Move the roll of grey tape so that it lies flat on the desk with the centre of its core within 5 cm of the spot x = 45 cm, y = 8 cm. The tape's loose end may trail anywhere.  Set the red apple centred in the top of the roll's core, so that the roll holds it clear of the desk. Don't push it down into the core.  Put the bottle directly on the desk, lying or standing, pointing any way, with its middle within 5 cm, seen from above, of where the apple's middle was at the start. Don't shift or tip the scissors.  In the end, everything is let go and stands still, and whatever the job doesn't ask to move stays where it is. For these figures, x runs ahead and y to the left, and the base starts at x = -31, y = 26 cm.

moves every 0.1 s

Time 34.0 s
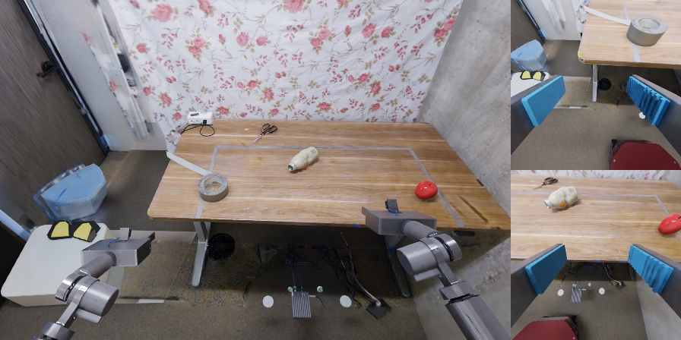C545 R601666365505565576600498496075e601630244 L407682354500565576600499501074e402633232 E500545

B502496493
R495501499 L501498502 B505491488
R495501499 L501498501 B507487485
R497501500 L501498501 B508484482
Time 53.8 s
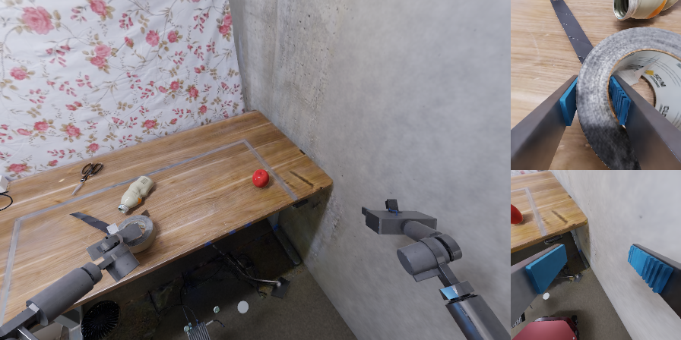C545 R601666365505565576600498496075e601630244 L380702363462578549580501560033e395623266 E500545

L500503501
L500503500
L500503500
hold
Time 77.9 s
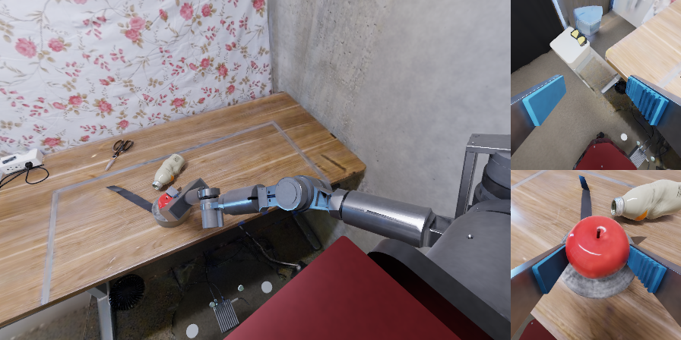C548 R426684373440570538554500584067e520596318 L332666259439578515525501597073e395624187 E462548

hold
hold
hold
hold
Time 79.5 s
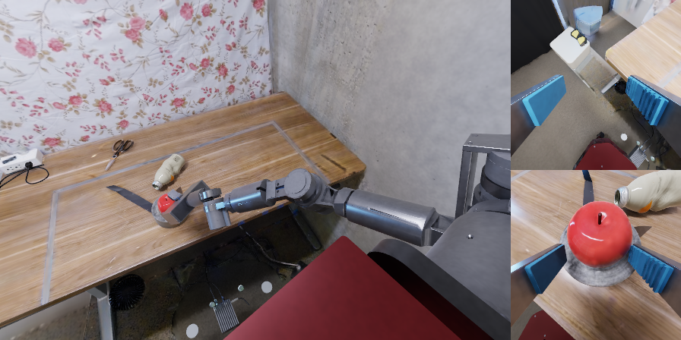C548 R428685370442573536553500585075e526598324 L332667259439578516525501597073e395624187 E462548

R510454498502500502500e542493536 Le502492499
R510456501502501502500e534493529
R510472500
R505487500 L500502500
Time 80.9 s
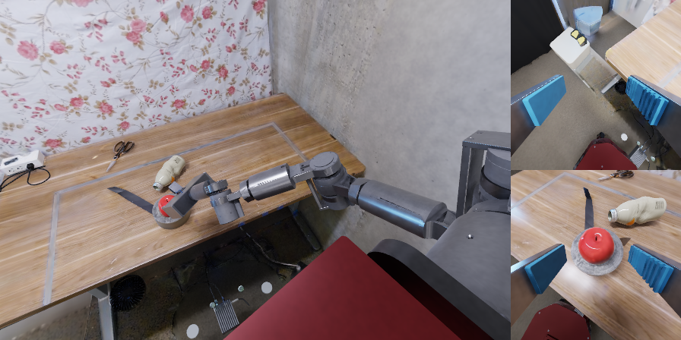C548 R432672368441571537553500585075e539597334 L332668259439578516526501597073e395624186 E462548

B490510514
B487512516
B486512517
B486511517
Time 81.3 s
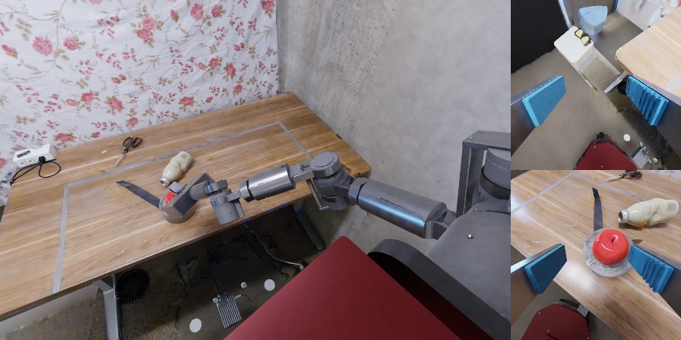C548 R432672368441571537553500585075e539597334 L332668259439578516526501597073e395624187 E462548

B486511517
B486511516
B486512516
B486512516
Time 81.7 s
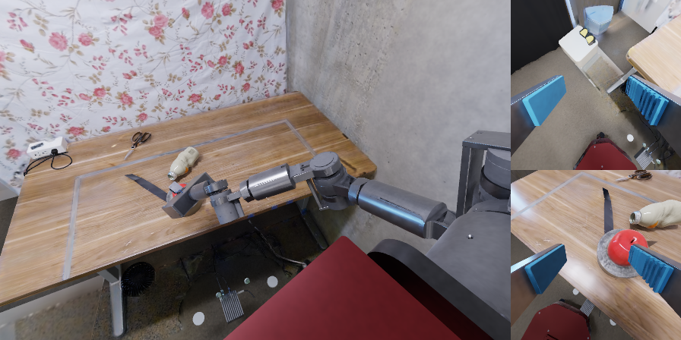C548 R432672368441571537553500585075e539597334 L332668259439578516526501597073e395624187 E462548

B491510518
B495507518
B499504519
B501503520
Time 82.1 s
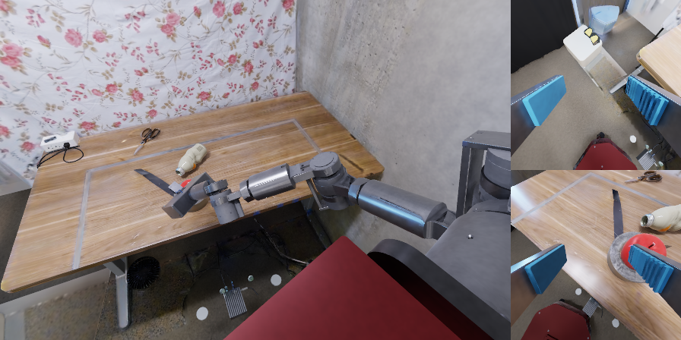C548 R432672368441571537553500585075e539597334 L332668259439578516526501597073e395624187 E462548

B502503520
B502503520
B503503519
B503502519
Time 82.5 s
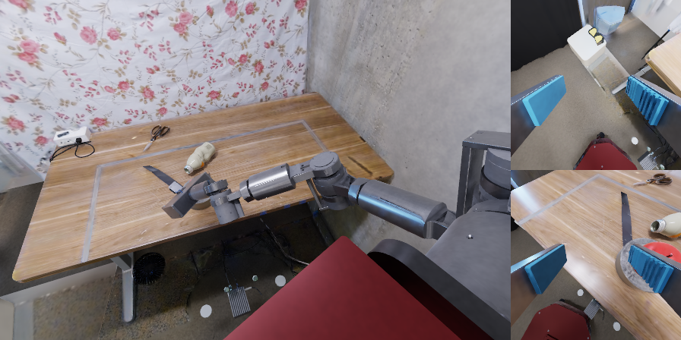C548 R432672368441571537553500585075e539597334 L332668259439578516526501597073e395624187 E462548

B504502519
B503502520
B503502520
B503503520
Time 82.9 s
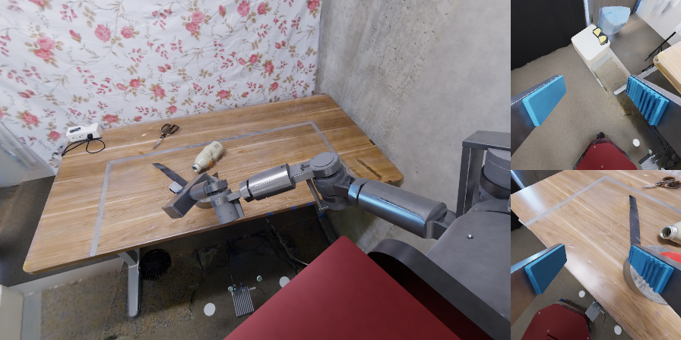C548 R432672368441571537553500585075e539597334 L332668259439578516526501597073e395624187 E462548

B504503520
B504503520
B504502519
B503502520
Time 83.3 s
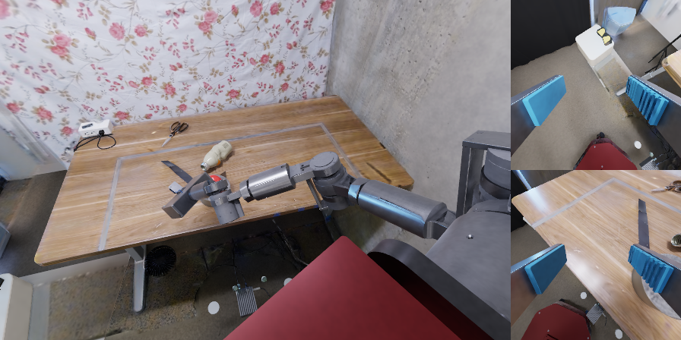C548 R432672368441571537553500585075e539597334 L332668259439578516526501597073e395624187 E462548

B503502520
B503502520
B503502520
B504502519
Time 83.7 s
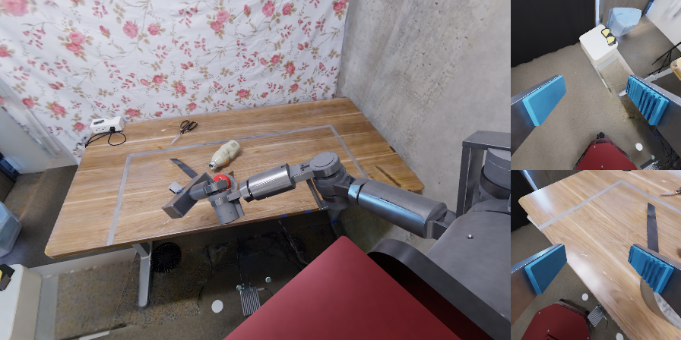C548 R432672368441571537553500585075e539597334 L332668259439578516526501597073e395624187 E462548

B504502519
B504502519
B503503520
B503503520
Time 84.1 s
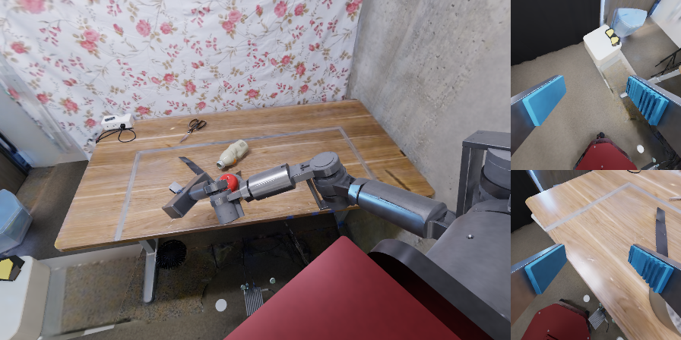C548 R432672368441571537553500585075e539597334 L332668259439578516526501597073e395624187 E462548

B503503520
B503502520
B503502520
B504502520
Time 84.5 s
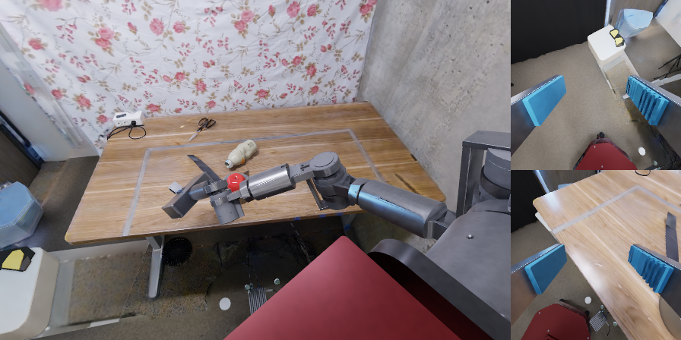C548 R432672368441571537553500585075e539597334 L332668259439578516526501597073e395624187 E462548

B504502519
B504502519
B503502519
B503502519
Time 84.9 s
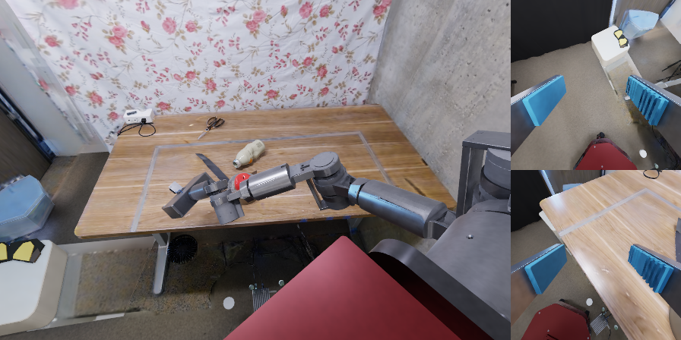C548 R432672368441571537553500585075e539597334 L332668259439578516526501597073e395624187 E462548

B503502520
B504502520
B504502520
B504502520
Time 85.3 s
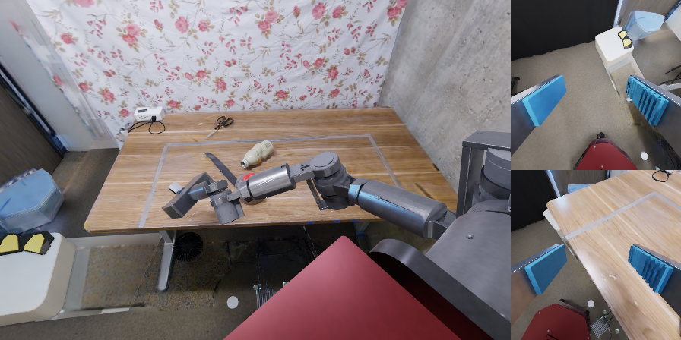C548 R432672368441571537553500585075e539597334 L332668259439578516526501597073e395624187 E462548

B503502520
B503502520
B503502519
B503502519
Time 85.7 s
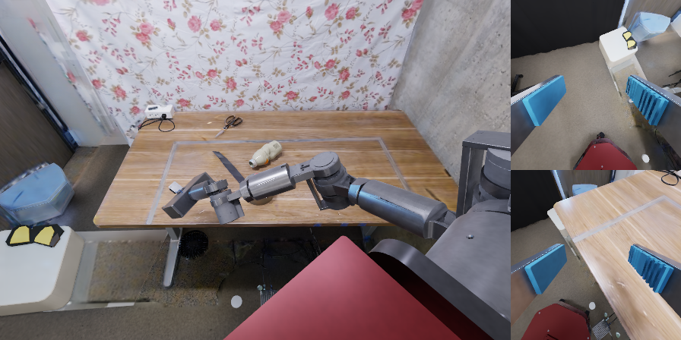C548 R432672368441571537553500585075e539597334 L332668259439578516526501597073e395624187 E462548

B503502520
B504502520
B504502520
B504502520
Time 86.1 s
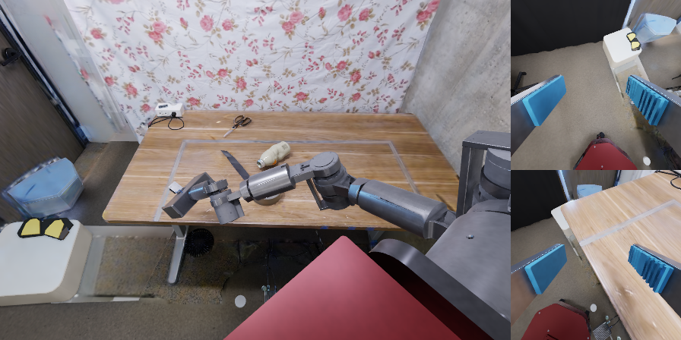C548 R432672368441571537553500585075e539597334 L332668259439578516526501597073e395624187 E462548

B503502519
B503502519
B503502519
B504502520
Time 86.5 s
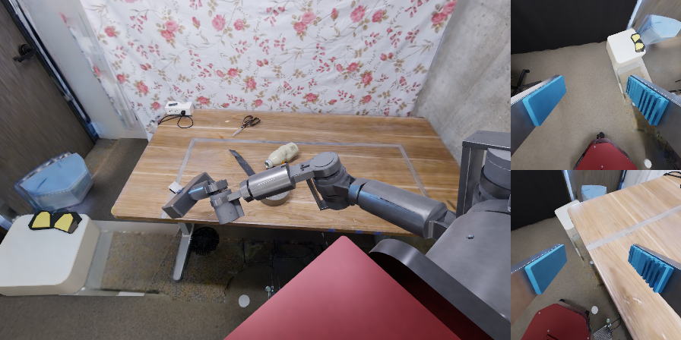C548 R432672368441571537553500585075e539597334 L332668259439578516526501597073e395624187 E462548

B504502520
B504502520
B503502520
B502502514
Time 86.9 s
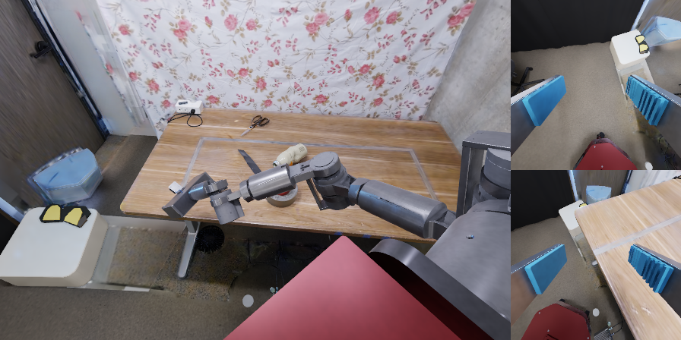C548 R432672368441571537553500585075e539597334 L332668259439578516526501597073e395624187 E462548

B502501508
hold
hold
hold
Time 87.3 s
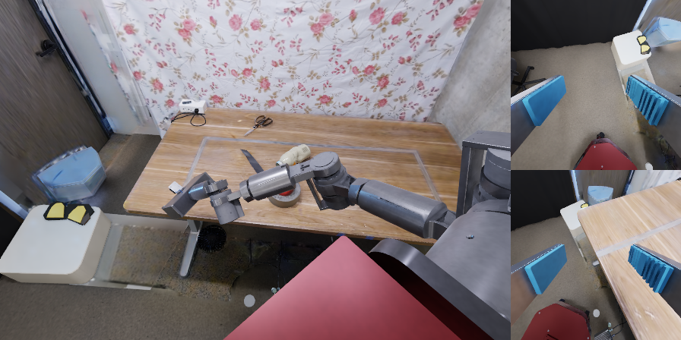C548 R432672368441571537553500585075e539598334 L332668259439578516526501597073e395624187 E462548

hold
R503500504499502501500e502501500
R512501515496508502500e508503502
R524502530492517504500e515506504
R538504543488525506500e523508506
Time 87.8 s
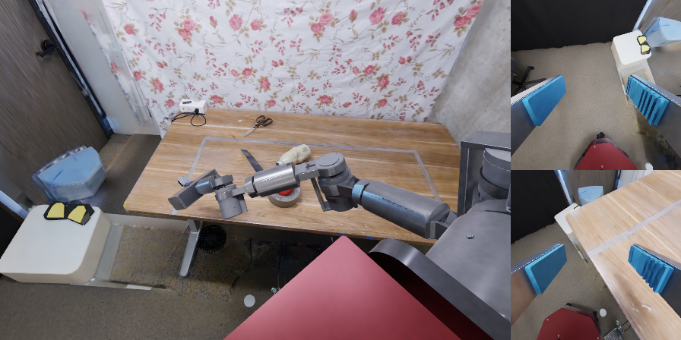C548 R439672377444572542567510573075e544599335 L332668259439578516526501597073e395624187 E462548

R553507554486531508500e530509507
R568508562485536510500e536510507
R582509566485540510500e540511505
R594509567486543511500e542509503
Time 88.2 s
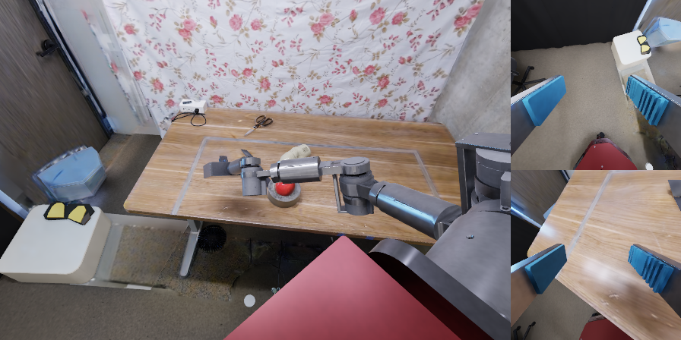C548 R470676403459574553591534522075e559603337 L332668259439578516526501597073e395624187 E462548

R603508564488545512500e544507502
R609505558490544511500e544506500
R611502549492542511500e542504498
R607499540494540511500e540502497
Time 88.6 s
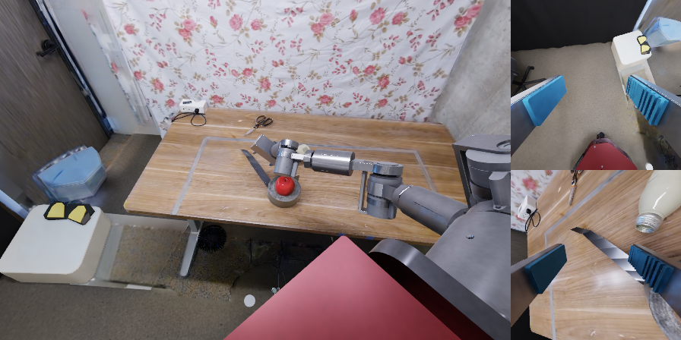C548 R516677425483577561577550459075e576606337 L332668259439578516526501597073e395624187 E462548

R597497531496535509500e534500496
R581495523498528507500e528499496
R562495515500521505500e522498497
R536497508500512503500e513498498
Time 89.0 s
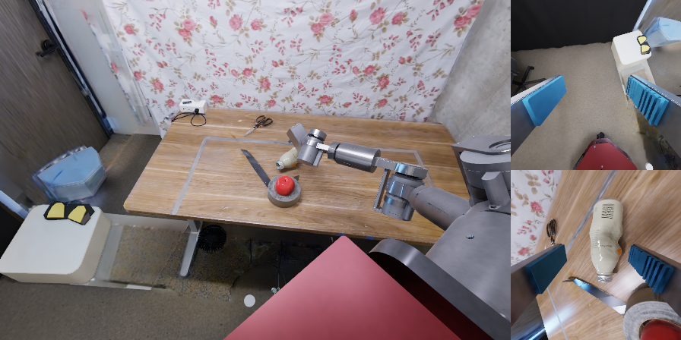C548 R547675433499577563551555434075e587605335 L332668259439578516526501597073e395624187 E462548

R513499503500504501500e505499499
R502499500
hold
hold
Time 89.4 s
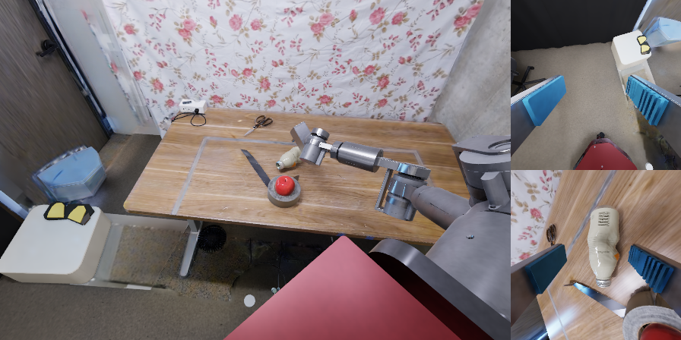C548 R548675434499577563549555433075e588605335 L332668259439578516526501597073e395624187 E462548

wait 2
R499506500
R498512500
R497514500500501501500
R498507500
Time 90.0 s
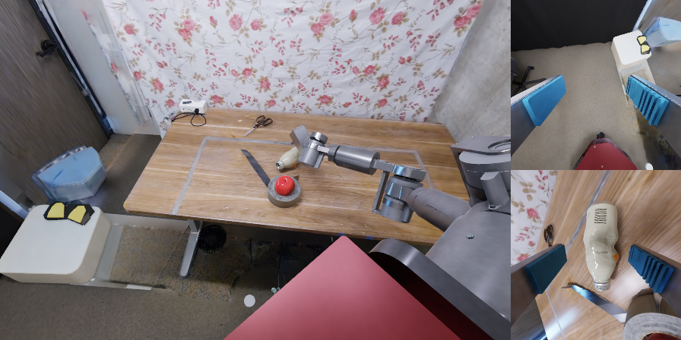C548 R548679434500577563547556432075e585607335 L332668259439578516526501597073e395624187 E462548

R498507502
R498511504
R497513504
R497511504500500501500
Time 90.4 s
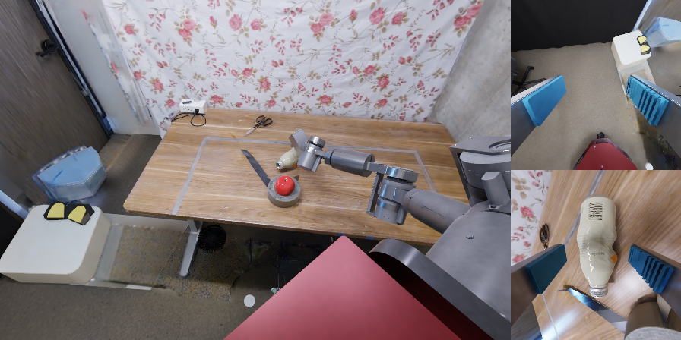C548 R548684435500577563547556432075e582607335 L332668259439578516526501597073e395624187 E462548

R497510504
R497509504
R497506502
R498505502
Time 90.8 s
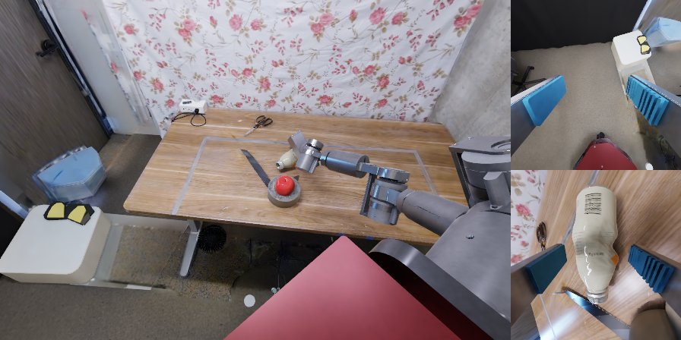C548 R547688437499577563547556432075e577608335 L332668259439578516526501597073e395624187 E462548

R498505504
R498505504
R498505504
R498504504
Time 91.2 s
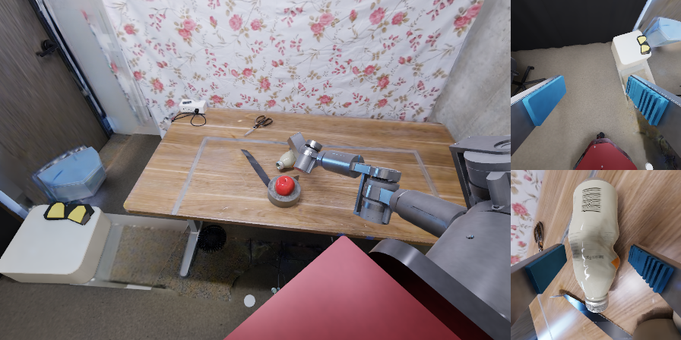C548 R547691438500578563547556432075e573608335 L332668259439578516526501597073e395624187 E462548

R498503503
R499503503
R499503502
R498503502
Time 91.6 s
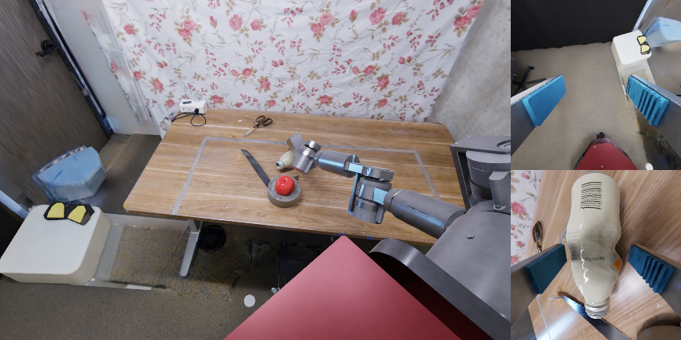C548 R547692439499578563547556432075e569608335 L332668259439578516526501597073e395624187 E462548

R498503502
R498502502
R499502502
R499502502
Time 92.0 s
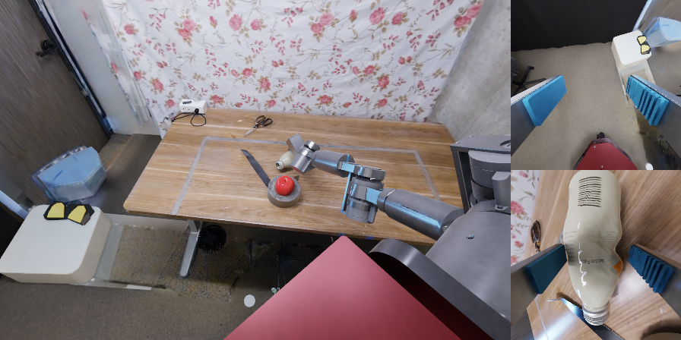C548 R546694440500578563547556432075e564607336 L332668259439578516526501597073e395624187 E462548

R498502502
R497502502
R497503502e477495502
R496503503e489501503
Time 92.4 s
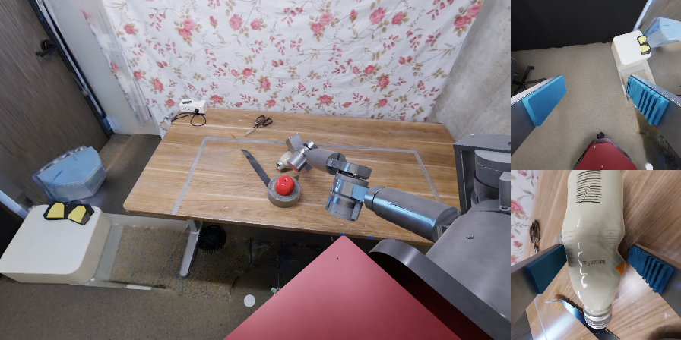C548 R546694441499578563547556432075e556605336 L332668259439578515525501597073e395623187 E462548

R498503502
R500502501
hold
hold
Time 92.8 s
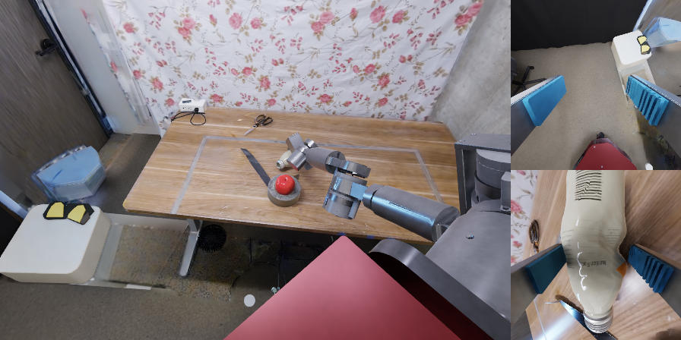C548 R546694441499578563547556432075e555604336 L332667259439578515525501597073e395624187 E462548

hold
hold
hold
hold
R500501500499501500466
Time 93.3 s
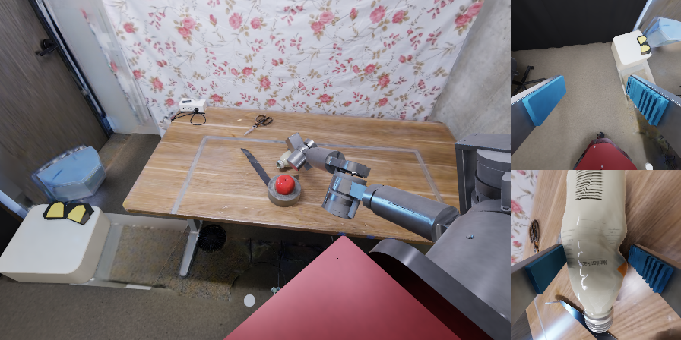C548 R546693441499578563547556431070e555604336 L332667259439578515525501597073e395623187 E462548

R500500500499501500466
R500500500500500500478
R500501500500500500478
R501501500500500500478e496497501
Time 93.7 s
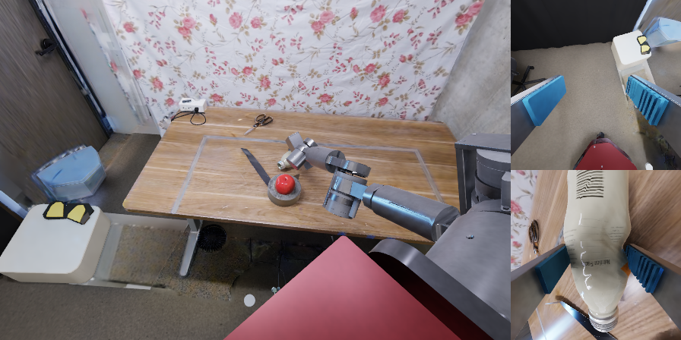C548 R546693442500578563547556431065e555604337 L332666259439578516525501597073e394623187 E462548

hold
hold
hold
hold
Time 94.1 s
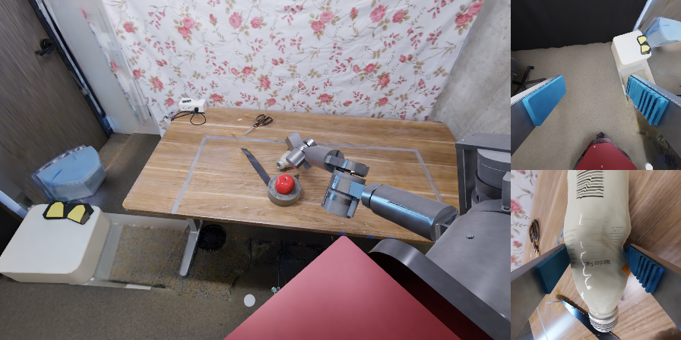C548 R545693442499578563546556431065e554604337 L332666259439578515525501597073e394623187 E462548

hold
hold
hold
hold
R500488497
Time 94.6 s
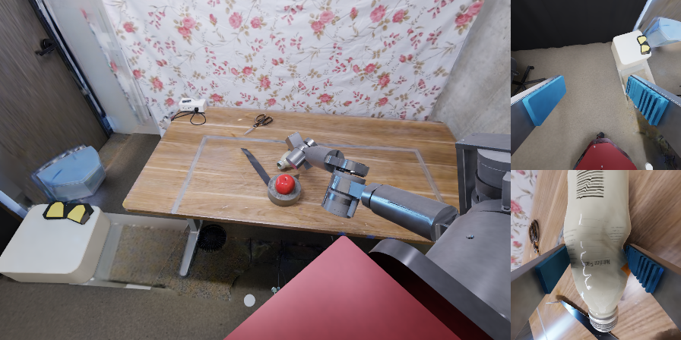C548 R546693441499578562548555431064e552601337 L332666259439578515525501597073e394623187 E462548

R500475495
R497462496501502502490e442444508
R494459495502502502490e457454503
R495477496501502502490e479478499
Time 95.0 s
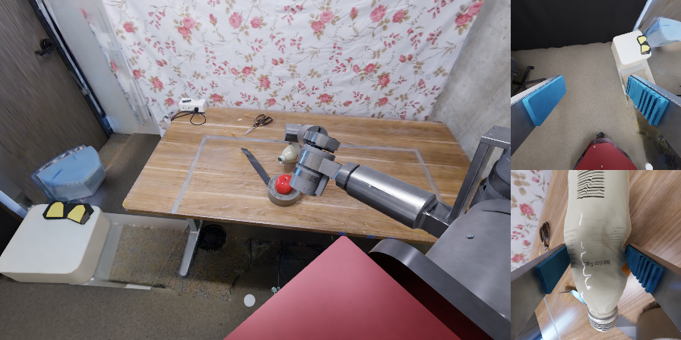C548 R545681439499578563547556432064e534586339 L332666259439578515525501597073e394623187 E462548

R497494500
hold
hold
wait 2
R517503497499504500490e503501502
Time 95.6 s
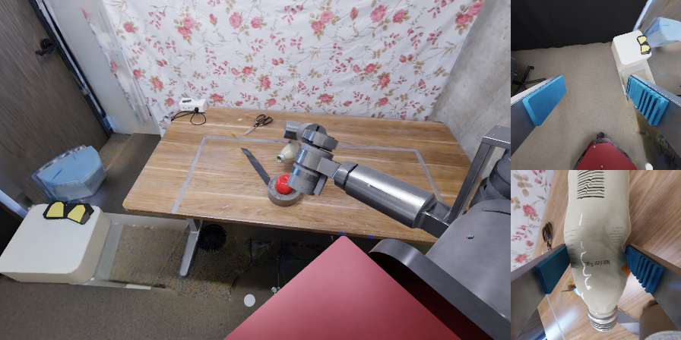C548 R546681439499578562546556431064e534586339 L332666259439578515525501597073e394623187 E462548

R563507489495515499490e510502506
R619509474492528497490e519505510
R660502455492540496490e526507512
R600498468496526498490e517504507
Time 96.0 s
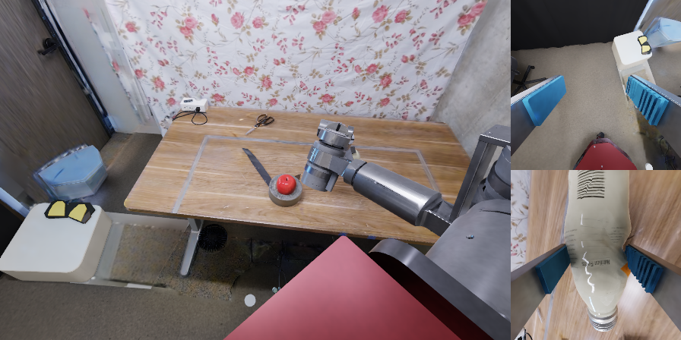C548 R593683425525583549515547413064e541587342 L332666259439578515525501597073e395623187 E462548

R603488457498529498490e519504507
R644473428500545498490e528505510
R599478449501530497490e520504507
R580474447504528498490e519504505
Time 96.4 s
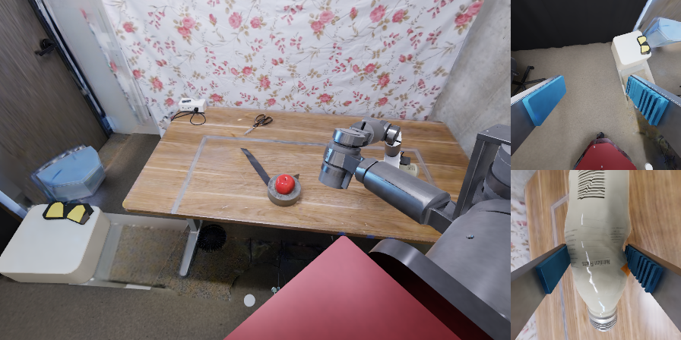C548 R636674402547582532473548416064e551589345 L332666259439578516525500597073e394623188 E462548

R596461428507537498490e525504506
R588457430507534496490e525503506
R547474457505521497490e515502503
R517490484502508499490e505501501
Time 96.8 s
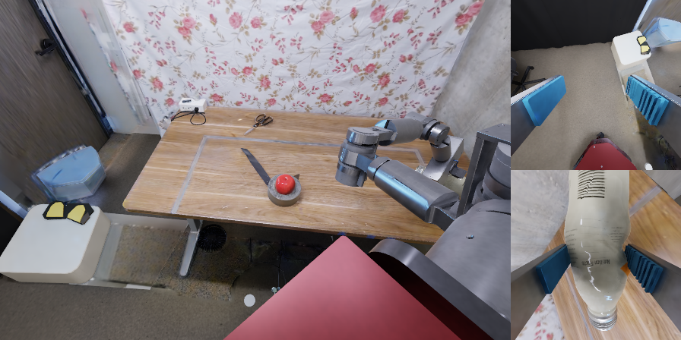C548 R664661379560578517446555437064e558589347 L332666259439578516525500597073e394623187 E462548

R503499497
hold
hold
hold
R500506500
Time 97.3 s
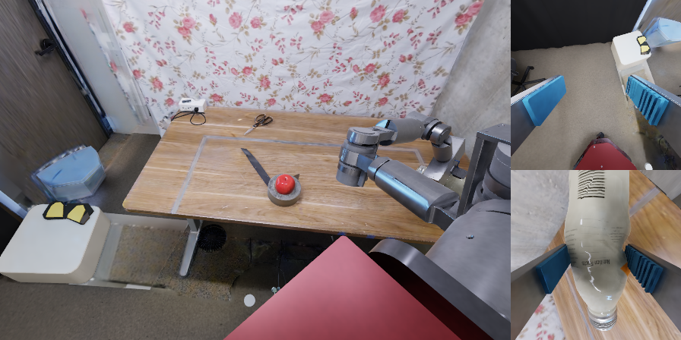C548 R664661379560578517445555437064e558590346 L332666259439578516525500597073e394623187 E462548

R500512500
R500514500e503522488
R500510500e502524486
R501510499
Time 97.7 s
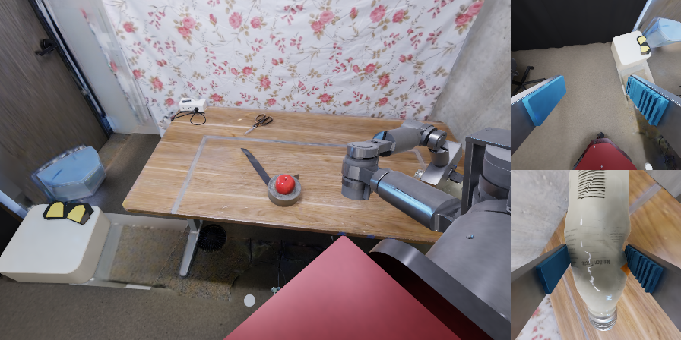C548 R664666379560578517445555437064e560597343 L332666259439578516525500597073e394623187 E462548

R501513500
R500515500
R500515500e503516489
R500514500e504517488
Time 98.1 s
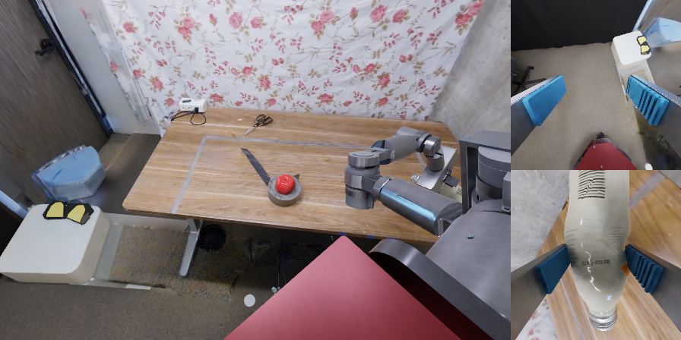C548 R664672379560578517445555437064e561601340 L332666259439578516525500597073e394623187 E462548

R500514499
R500514500
R500515500
R500515500
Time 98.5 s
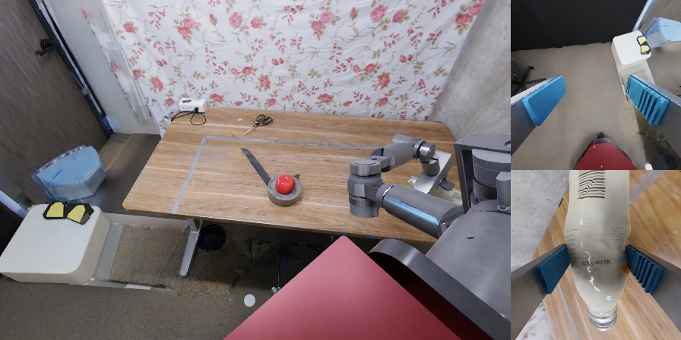C548 R664677379560578517446556437064e563605337 L332666259439578516525500597073e394623187 E462548

R501514499
R501513500
R500512500
R500509500
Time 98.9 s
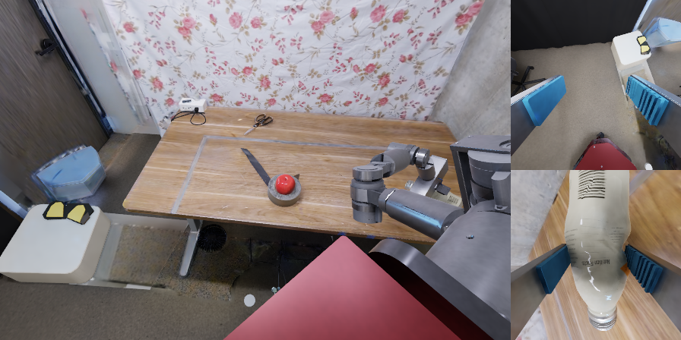C548 R664683379560578517446555437063e564607335 L332666259439578516525500597073e394623187 E462548

R500508500
R500509500
R500508500
R500507500
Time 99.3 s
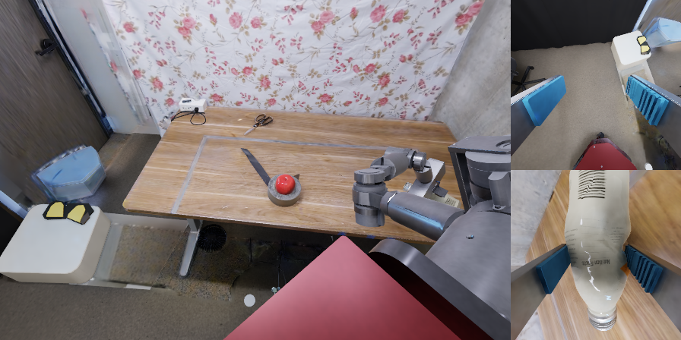C548 R664686379560578517446555437063e565609334 L332666259439578516525500597073e394623187 E462548

R500507500
R501507499
R501506500
R500505500
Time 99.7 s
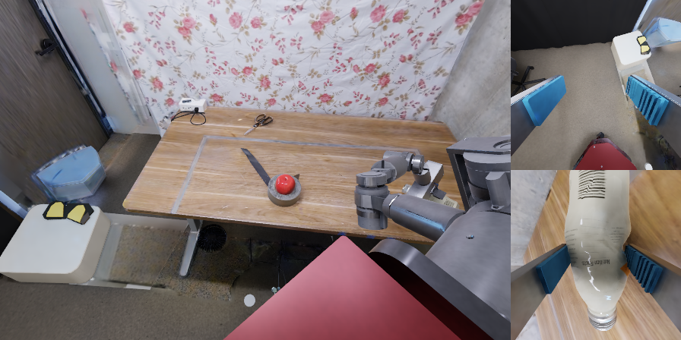C548 R664688379560578517446555437063e567610333 L332666259439578516525500597073e394623187 E462548

R500504500
R500504500
R500504500
R500504500
